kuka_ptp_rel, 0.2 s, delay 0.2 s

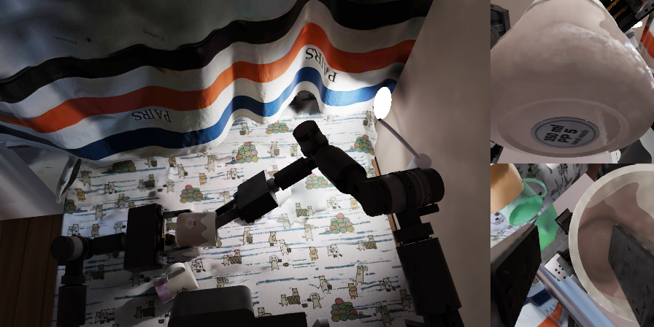R joints 14 97 98 49 -117 -82 -77, 371 5 229, -29 89 -36, -73 4 68, 41. L joints -98 -99 97 -99 -101 83 -104, 343 77 248, -7 -94 34, 100 -6 3, 84. Camera -46 -44 1233, 49 -3 -87, -11 -99 -2

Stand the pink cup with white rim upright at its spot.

R: PTP_REL {A1 -0.51, A2 -0.39, A3 2.17, A4 0.09, A5 -1.81, A6 1.42, A7 0.18}
R: GRIP(35.0)
L: PTP_REL {A1 0.08, A2 -0.01, A3 0.23, A4 -0.01, A5 -0.04, A6 -0.09, A7 0.01}
L: GRIP(43.4)
